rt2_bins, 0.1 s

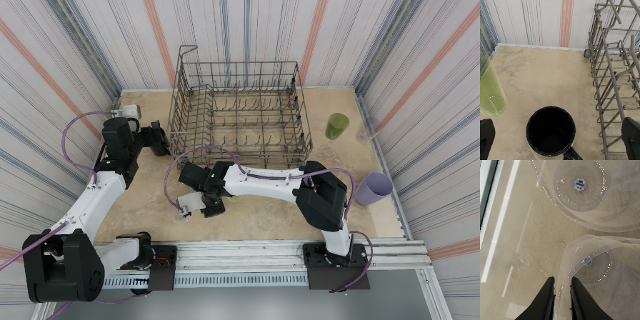R 144 111 76, -3 29 -96, 94 33 7, 13. L 382 310 219, 92 4 -40, 7 -100 5, 91. Camera -112 -5 845, 49 0 -87, -1 -100 -1

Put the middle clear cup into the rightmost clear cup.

0 128 128 128 128 126 128 238 128 128 128 128 128 128 0
